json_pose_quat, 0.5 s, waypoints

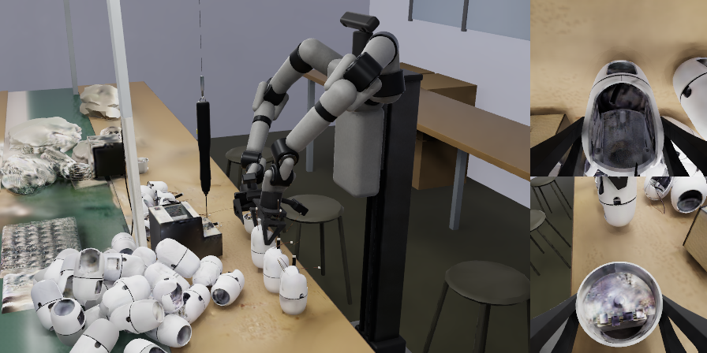R 335 13 68, 16 88 -45, 97 -23 -10, 69. L 380 212 106, 20 -1 -98, 1 100 0, 67. Camera 930 1692 857, -33 -88 -34, -94 35 0
{"right": {"position": [0.335, 0.013, 0.068], "rotation": [0.358, -0.683, -0.508, -0.383], "gripper": 0.069}, "left": {"position": [0.380, 0.212, 0.106], "rotation": [0.098, 0.003, 0.995, -0.002], "gripper": 0.067}}

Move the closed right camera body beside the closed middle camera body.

{"right": {"position": [0.337, 0.012, 0.057], "rotation": [0.359, -0.684, -0.507, -0.383], "gripper": 0.059}, "left": {"position": [0.383, 0.213, 0.103], "rotation": [0.104, 0.001, 0.995, 0.004], "gripper": 0.056}}
